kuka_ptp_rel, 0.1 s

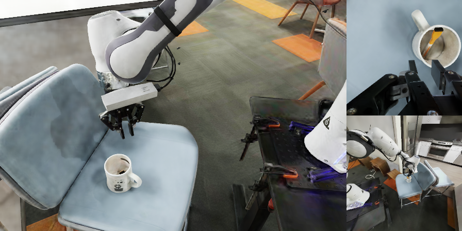R joints -1 39 1 -98 10 131 49, 641 35 209, -11 16 -98, 84 54 -1, 26. Camera 480 529 749, 3 -74 -67, -100 -8 4

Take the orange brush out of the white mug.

PTP_REL {A1 0.09, A2 0.77, A3 -0.07, A4 0.59, A5 0.39, A6 0.26, A7 0.79}
GRIP(25.6)
